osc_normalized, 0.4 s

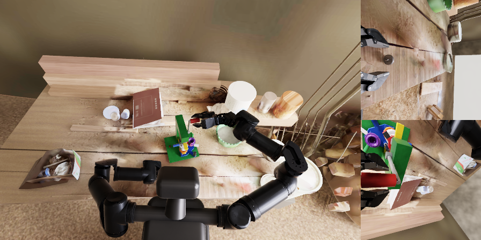R 505 -84 365, 30 75 -59, 73 22 64, 37. L 261 -95 36, 2 -86 -51, -100 -3 0, 49. Camera -110 -7 1276, 56 0 -83, 4 -100 2

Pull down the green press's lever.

[-0.060, -0.008, -0.022, 0.026, -0.077, 0.012, 0.32, 0.002, -0.034, -0.018, 0.002, -0.002, 0.028, 0.07]
